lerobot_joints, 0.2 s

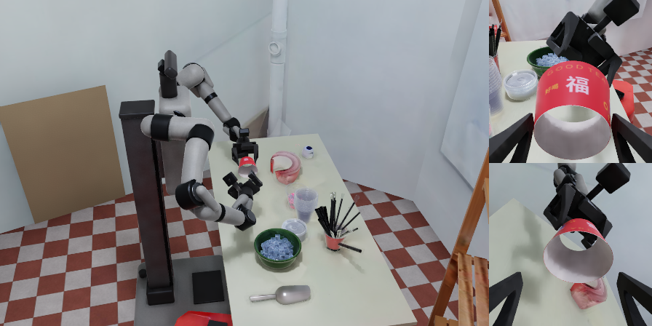R joints 3 76 -37 -114 -16 -63 -4, 256 -89 173, 10 100 1, 74 -8 67, 82. L joints -28 68 -70 -115 30 -30 -37, 278 14 181, -2 -99 -17, -100 3 -3, 68. Camera 63 -1591 1285, 11 82 -56, 99 -13 0
{"right_j1.pos": 2.9, "right_j2.pos": 75.8, "right_j3.pos": -36.7, "right_j4.pos": -113.9, "right_j5.pos": -15.6, "right_j6.pos": -62.9, "right_j7.pos": -3.6, "right_grip.pos": 91, "left_j1.pos": -28.0, "left_j2.pos": 68.1, "left_j3.pos": -69.9, "left_j4.pos": -114.8, "left_j5.pos": 30.0, "left_j6.pos": -30.2, "left_j7.pos": -36.8, "left_grip.pos": 75}

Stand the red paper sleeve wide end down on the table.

{"right_j1.pos": 1.0, "right_j2.pos": 77.4, "right_j3.pos": -36.2, "right_j4.pos": -113.6, "right_j5.pos": -16.4, "right_j6.pos": -61.6, "right_j7.pos": -5.9, "right_grip.pos": 100, "left_j1.pos": -31.0, "left_j2.pos": 69.5, "left_j3.pos": -70.5, "left_j4.pos": -116.0, "left_j5.pos": 27.3, "left_j6.pos": -26.0, "left_j7.pos": -37.3, "left_grip.pos": 73}
